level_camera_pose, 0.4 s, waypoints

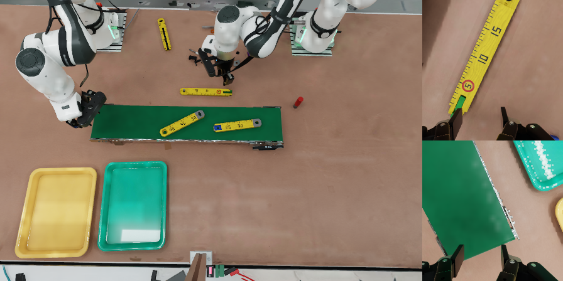R -435 874 380, 1 100 0, -44 1 -90, 53. L 63 975 615, -1 100 -4, -41 3 91, 54. Camera 1036, 1 95 32, 100 -1 0
R391718345501600500456501410053 L516744404499600496459503591054

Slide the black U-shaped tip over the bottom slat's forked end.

L507741415502600496420504560055
